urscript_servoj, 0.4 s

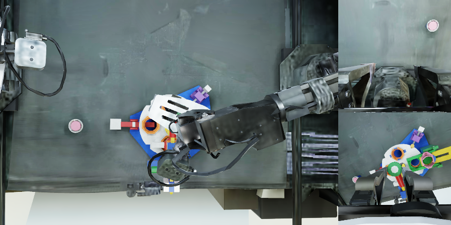R joints 19 10 -12 -11 88 -48, -96 -58 233, 17 11 -98, -37 -92 -17, 28. L joints -3 -36 32 0 89 -4, -9 290 240, 0 -8 -100, -100 -1 0, 59. Camera -122 0 852, 3 -6 -100, 0 -100 6
servoj([0.3265, 0.1673, -0.2053, -0.1927, 1.5351, -0.8333]) # right
rq_move(140) # right
servoj([-0.0459, -0.6282, 0.5607, -0.0046, 1.5520, -0.0636]) # left
rq_move(17) # left

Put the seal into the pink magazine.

servoj([0.4198, 0.1307, -0.0636, -0.2114, 1.5272, -0.9148]) # right
rq_move(255) # right
rq_move(16) # left
